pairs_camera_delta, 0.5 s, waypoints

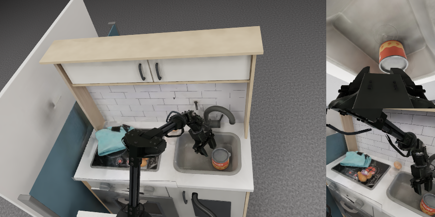R 163 149 938, 47 78 42, 69 -62 37, 34. Camera 855, -18 -65 -74

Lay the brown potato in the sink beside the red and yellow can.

position x=-83 y=-61 z=+39 rotation rx=+26.4 ry=-2.6 rz=+19.6 grip=+14
